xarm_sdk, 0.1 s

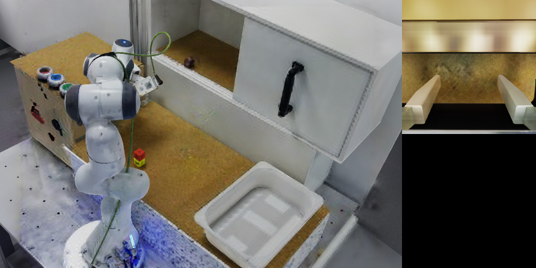R 328 379 111, -1 19 -98, 100 2 -1, 80. Camera -619 -875 1287, 59 48 -65, 67 -74 7
arm.set_servo_cartesian([327.7, 378.8, 111.2, -179.4, -10.8, 91.1])
arm.set_gripper_position(850)

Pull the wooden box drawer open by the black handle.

arm.set_servo_cartesian([322.1, 328.7, 118.9, -179.7, -12.0, 91.2])
